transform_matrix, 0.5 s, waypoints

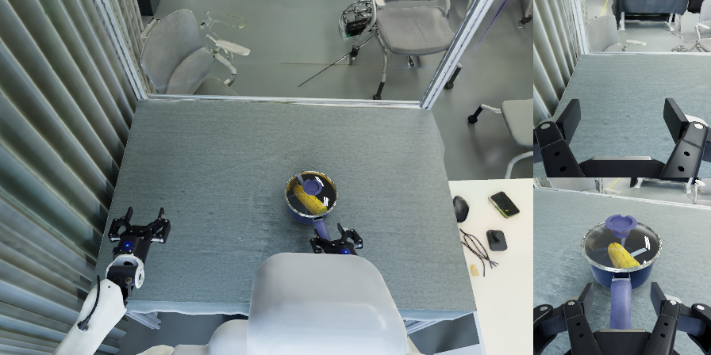R 411 -131 141, 83 23 -51, 26 -96 0, 69. L 404 370 271, 95 -1 -31, 0 -100 0, 82. Camera -16 34 1227, 48 2 -88, 3 -100 0
right matrix: 0.496 0.264 0.827 0.411 0.137 -0.964 0.226 -0.131 0.858 0.001 -0.514 0.141; gripper: 0.069
left matrix: 0.309 -0.005 0.951 0.404 0.002 -1.000 -0.005 0.370 0.951 0.003 -0.309 0.271; gripper: 0.082

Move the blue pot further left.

right matrix: 0.503 0.268 0.822 0.418 0.140 -0.963 0.228 -0.128 0.853 0.000 -0.522 0.087; gripper: 0.066
left matrix: 0.308 -0.005 0.951 0.405 0.002 -1.000 -0.006 0.371 0.951 0.004 -0.308 0.271; gripper: 0.083
